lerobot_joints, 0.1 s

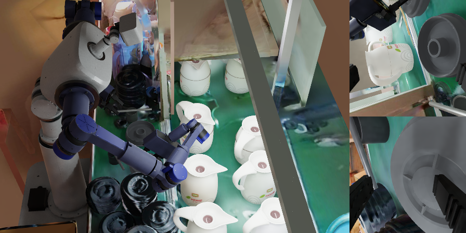R joints 9 80 12 -73 94 106 -26, 242 -139 73, -71 0 -70, 70 0 -71, 50. L joints 51 55 13 -131 74 67 20, 124 102 153, 72 -56 -40, -32 25 -92, 81. Camera 271 -1568 1774, 5 70 -71, 100 -7 0
{"right_j1.pos": 8.9, "right_j2.pos": 79.5, "right_j3.pos": 12.4, "right_j4.pos": -73.3, "right_j5.pos": 94.1, "right_j6.pos": 106.0, "right_j7.pos": -25.6, "right_grip.pos": 61, "left_j1.pos": 50.7, "left_j2.pos": 55.4, "left_j3.pos": 12.8, "left_j4.pos": -130.7, "left_j5.pos": 73.9, "left_j6.pos": 67.2, "left_j7.pos": 20.3, "left_grip.pos": 99}

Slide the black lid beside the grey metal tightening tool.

{"right_j1.pos": 9.2, "right_j2.pos": 79.5, "right_j3.pos": 12.4, "right_j4.pos": -73.6, "right_j5.pos": 93.7, "right_j6.pos": 105.5, "right_j7.pos": -25.2, "right_grip.pos": 63, "left_j1.pos": 50.7, "left_j2.pos": 55.4, "left_j3.pos": 12.8, "left_j4.pos": -130.7, "left_j5.pos": 73.9, "left_j6.pos": 67.2, "left_j7.pos": 20.3, "left_grip.pos": 100}
